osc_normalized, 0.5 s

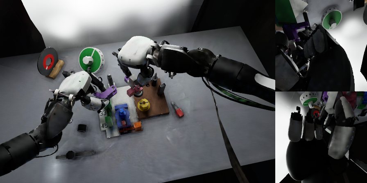R 506 -12 142, -32 52 -79, -81 -58 -5, 20, tips 43 96 68, 46 50 73, 27 74 4, 40 74 -9, 51 73 -27. L 482 89 92, 3 -94 -34, 100 4 -1, 26, tips 35 -99 69, 35 -46 70, 12 -75 5, 24 -77 -10, 38 -77 -26. Camera 224 18 640, 42 -7 -90, -16 -99 0

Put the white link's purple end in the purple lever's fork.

[-0.034, 0.078, -0.071, 0.022, 0.089, 0.056, 1.00, 0.000, 0.000, 0.000, 0.000, 0.000, 0.000, 0.000, 0.000, 0.000, 0.000, 0.000, 0.000, 0.000, 0.000, 0.000, 0.000, 0.000, 0.000, 0.000, 0.000, 0.000, 1.00, 0.000, 0.000, 0.000, 0.000, 0.000, 0.000, 0.000, 0.000, 0.000, 0.000, 0.000, 0.000, 0.000, 0.000, 0.000]
